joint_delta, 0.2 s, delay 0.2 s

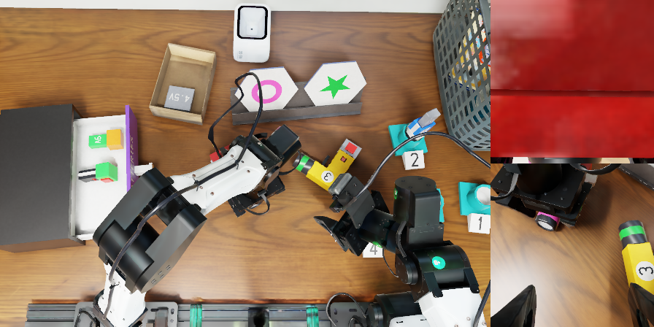R joints 6 43 29 -38 -32 -32, 199 -137 149, 46 58 -67, 78 -63 -2, 57. L joints -44 115 73 -47 2 -74, 254 1 20, -1 -2 -100, 49 -87 2, 69. Camera 26 34 900, 33 -2 -94, 0 -100 2

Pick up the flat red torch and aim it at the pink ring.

R500500500500500500501 L500499494502496500499
